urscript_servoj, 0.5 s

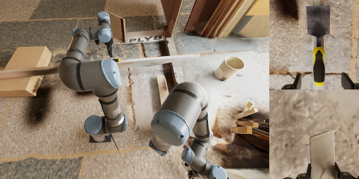R joints -218 -85 -153 -33 90 -169, -270 -380 65, 1 0 -100, 65 -76 0, 38. L joints -85 -102 -90 -78 90 -90, 583 169 309, 0 0 -100, 100 8 0, 69. Camera -198 2 1060, 49 -2 -87, -4 -100 0
servoj([-3.8056, -1.4786, -2.6677, -0.5676, 1.5711, -2.9545]) # right
rq_move(144) # right
servoj([-1.4841, -1.7877, -1.5633, -1.3661, 1.5716, -1.5704]) # left
rq_move(53) # left

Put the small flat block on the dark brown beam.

servoj([-3.2349, -1.1134, -2.5627, -1.0387, 1.5723, -2.2787]) # right
rq_move(254) # right
rq_move(52) # left
